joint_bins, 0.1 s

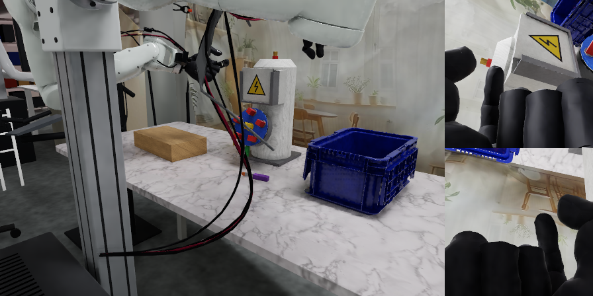R joints -31 -29 38 -110 -29 30 40, 556 -230 373, 19 43 -88, -95 31 -6, 11, tips -8 -148 191, 0 -157 183, -30 -138 94, -13 -136 83, 2 -128 80. L joints 77 -57 -74 -111 -56 38 6, 512 81 367, 22 -83 50, 65 -25 -71, 20, tips -30 153 183, -20 169 179, -29 139 86, -18 136 76, 1 130 70. Camera -291 -662 371, 70 65 -29, 68 -73 0

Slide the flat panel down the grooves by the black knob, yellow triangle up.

done
